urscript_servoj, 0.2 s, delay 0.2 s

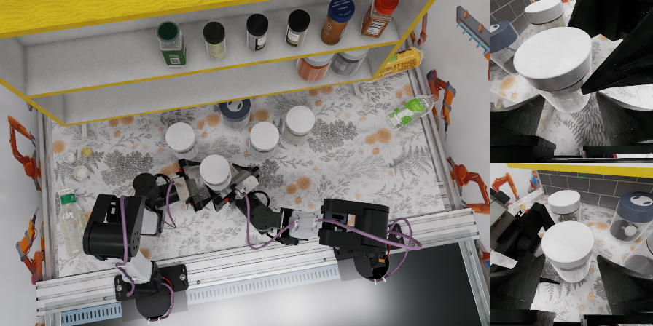R joints 72 108 34 69 40 10, 241 65 90, 86 51 -7, 50 -86 -10, 91. L joints -12 107 15 77 64 24, 250 98 36, 19 -97 -12, -97 -18 -14, 92. Camera 36 42 1130, 22 -4 -98, -18 -98 0
servoj([1.2501, 1.8882, 0.5972, 1.1991, 0.7011, 0.1669]) # right
rq_move(8) # right
servoj([-0.2165, 1.8684, 0.2558, 1.3428, 1.1254, 0.4148]) # left
rq_move(8) # left

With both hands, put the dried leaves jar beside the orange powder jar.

servoj([1.2402, 1.8990, 0.6302, 1.1760, 0.6816, 0.1547]) # right
rq_move(10) # right
servoj([-0.2337, 1.8874, 0.2588, 1.3802, 1.0748, 0.3924]) # left
